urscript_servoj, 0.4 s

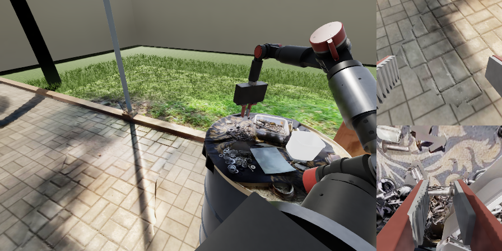R joints 32 45 -67 -36 137 85 -2, 461 -712 74, 1 -1 -100, -38 -93 1, 20. L joints -89 -97 87 -56 36 7 -27, 547 406 -423, 74 3 -67, 1 -100 -3, 70. Torso joints 506. Base. Head -40 33. Camera 91 -31 483, 64 -53 -56, -64 -77 1
servoj([0.5665, 0.7874, -1.1733, -0.6296, 2.3926, 1.4915, -0.0374]) # right
rq_move(184) # right
servoj([-1.5454, -1.6975, 1.5239, -0.9718, 0.6261, 0.1237, -0.4746]) # left
rq_move(0) # left
set_torso([0.506])
set_base([0.000, 0.000, 0.0000])
set_head([-0.6994, 0.5769])

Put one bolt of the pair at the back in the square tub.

servoj([0.8268, 0.5674, -1.3413, -0.6428, 2.2754, 1.5749, 0.1216]) # right
rq_move(255) # right
set_base([0.000, 0.000, -0.0065])
